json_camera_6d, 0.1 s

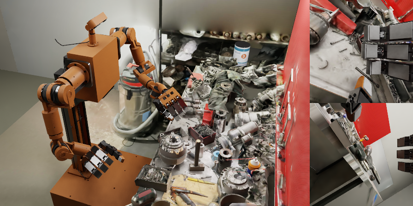R -201 316 1651, 87 48 -6, 34 -51 79, 114, tips -129 -30 147, -226 -162 111, -204 -195 107, -177 -221 95. L 128 101 1988, 38 74 55, 84 -3 -54, 7, tips -133 67 122, -113 85 113, -80 100 110, -58 125 100. Camera 1281, 0 -83 -56
{"right": {"position": [-0.201, 0.316, 1.651], "rotation": [-0.346, 0.711, 0.612, 0.341, -0.513, 0.788], "gripper": 0.114, "thumb": [-0.129, -0.030, 0.147], "index": [-0.226, -0.162, 0.111], "middle": [-0.204, -0.195, 0.107], "ring": [-0.177, -0.221, 0.095]}, "left": {"position": [0.128, 0.101, 1.988], "rotation": [0.385, -0.668, 0.637, 0.843, -0.026, -0.537], "gripper": 0.007, "thumb": [-0.133, 0.067, 0.122], "index": [-0.113, 0.085, 0.113], "middle": [-0.080, 0.100, 0.110], "ring": [-0.058, 0.125, 0.100]}}

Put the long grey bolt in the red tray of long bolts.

{"right": {"position": [-0.202, 0.318, 1.651], "rotation": [-0.347, 0.711, 0.611, 0.340, -0.512, 0.789], "gripper": 0.114, "thumb": [-0.129, -0.030, 0.147], "index": [-0.226, -0.162, 0.111], "middle": [-0.204, -0.195, 0.108], "ring": [-0.176, -0.221, 0.095]}, "left": {"position": [0.161, 0.095, 1.971], "rotation": [0.468, -0.697, 0.543, 0.782, 0.040, -0.623], "gripper": 0.007, "thumb": [-0.133, 0.067, 0.122], "index": [-0.113, 0.085, 0.113], "middle": [-0.080, 0.101, 0.110], "ring": [-0.058, 0.125, 0.100]}}
